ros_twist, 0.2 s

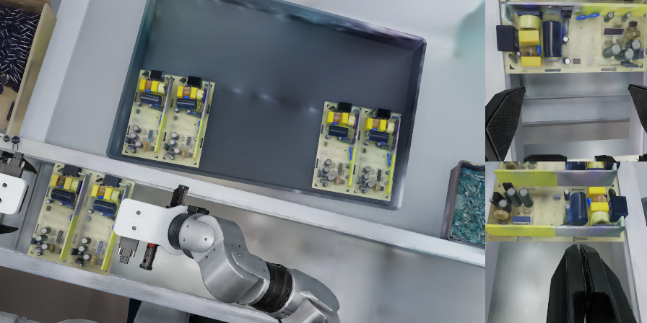R 169 167 94, 4 76 -65, 100 -2 5, 0. L 156 336 98, -2 -38 -92, -100 2 1, 82. Camera 152 -1 851, 18 4 -98, 23 -97 0

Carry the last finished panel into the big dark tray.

right_twist: {linear: {x: -0.011, y: 0.003, z: -0.001}, angular: {x: 0.00, y: 0.00, z: 0.00}}
right_gripper: {position: 0.000}
left_twist: {linear: {x: -0.002, y: 0.005, z: -0.001}, angular: {x: 0.00, y: 0.00, z: 0.00}}
left_gripper: {position: 0.082}
